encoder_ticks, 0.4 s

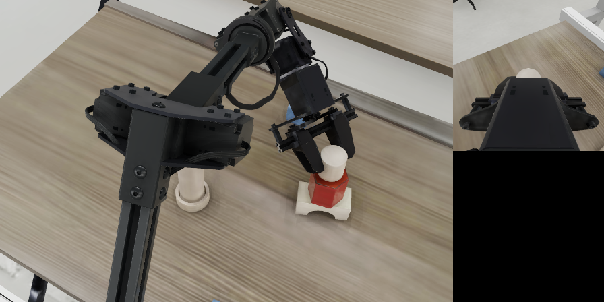R joints 10 40 -19 -38 108 132, 357 -38 90, -43 -70 -57, -85 53 1, 28. Camera -23 -120 583, 54 29 -79, 48 -88 0
2159,2499,1829,1612,3274,3547,28

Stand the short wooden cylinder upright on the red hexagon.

2159,2504,1830,1612,3271,3548,17
